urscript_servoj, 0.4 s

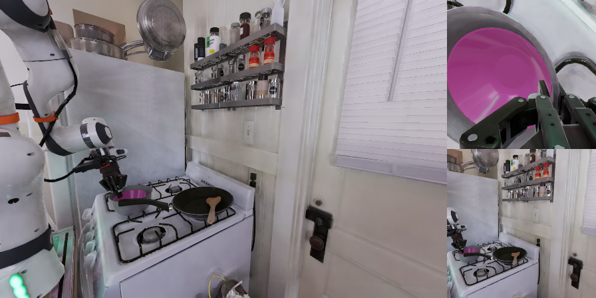R joints 22 -7 33 -161 -22 148 34, 239 258 94, 17 -23 -96, -61 74 -28, 11. Camera 151 -570 442, 63 76 -18, 77 -64 3
servoj([0.3762, -0.1246, 0.5793, -2.8021, -0.3885, 2.5807, 0.5852])
rq_move(222)

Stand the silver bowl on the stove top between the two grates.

servoj([0.3761, -0.1246, 0.5793, -2.8022, -0.3886, 2.5892, 0.5852])
rq_move(178)
